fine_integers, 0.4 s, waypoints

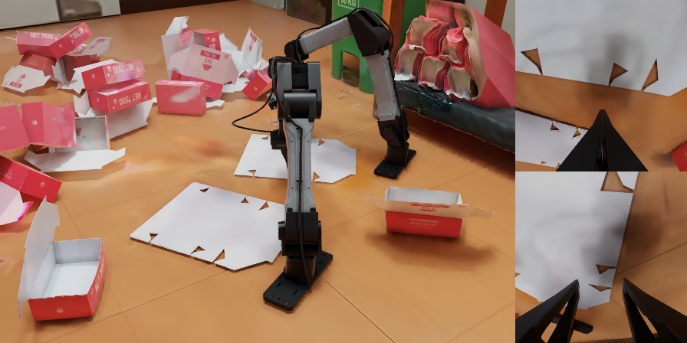R 328 -300 64, -11 10 -99, 47 -87 -13, 60. L 223 -36 59, -1 3 -100, -84 -54 0, 0. Camera -385 1084 736, 47 -74 -48, -85 -53 -1
32796,-30022,6371,-29263,-7461,1186,5982,22255,-3610,5941,-27439,14975,397,0

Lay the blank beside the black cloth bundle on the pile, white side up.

32468,-30020,6420,-29203,-7421,1383,6042,22553,-4085,5722,-27514,15127,13,0
